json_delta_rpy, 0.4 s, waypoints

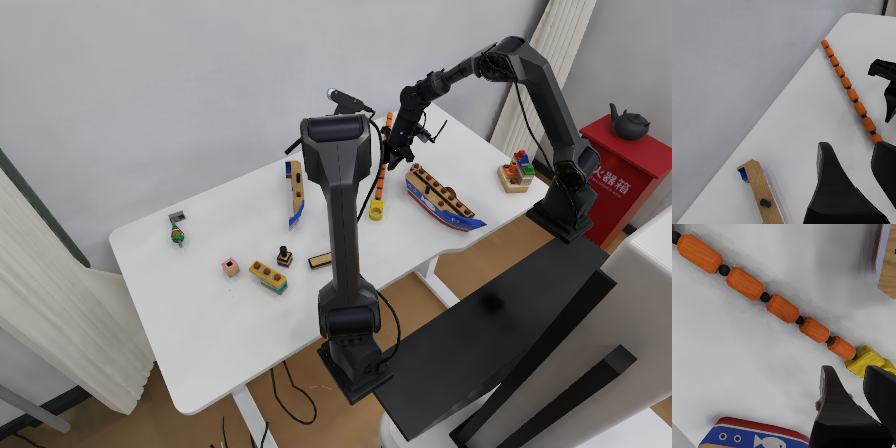R 414 -148 102, 6 25 -97, -99 14 -3, 24. L 439 5 269, 60 -57 -57, -78 -57 -25, 32. Camera -257 508 932, 53 -37 -77, -57 -82 0

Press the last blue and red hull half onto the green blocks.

{"right": {"position": {"x": 74.9, "y": 127.5, "z": -1.2}, "rotation": {"roll": 23.7, "pitch": -5.2, "yaw": -9.0}}, "left": {"position": {"x": 1.9, "y": 100.4, "z": 51.6}, "rotation": {"roll": 4.2, "pitch": -0.1, "yaw": 16.9}}}
